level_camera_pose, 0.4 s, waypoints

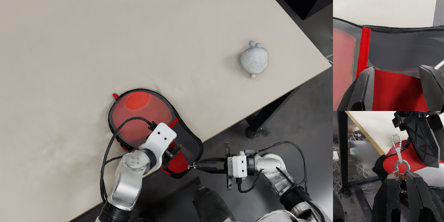R 84 800 144, -99 14 2, -1 -22 98, 7. L 18 805 210, 54 65 54, 73 -4 -68, 40. Camera 844, 0 94 34, 100 0 0
R521700286401514502499478598007 L505701303554565554573496432040

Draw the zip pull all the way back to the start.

R524700296402514513513499599000 L503705301551569551575494434040
